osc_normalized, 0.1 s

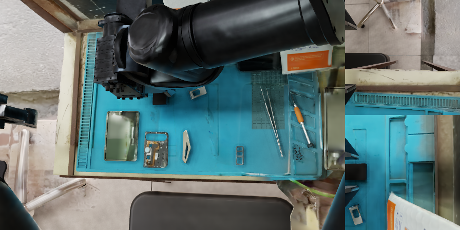R 327 2 34, 1 0 -100, 0 -100 0, 40. L 257 253 93, 0 0 -100, 0 -100 0, 77. Camera 145 -197 726, 18 23 -96, 3 -97 -23

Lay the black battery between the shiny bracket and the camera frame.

[0.001, 0.001, -0.024, 0.000, 0.000, 0.000, 0.23, 0.000, 0.000, 0.000, 0.000, 0.000, 0.000, -0.47]
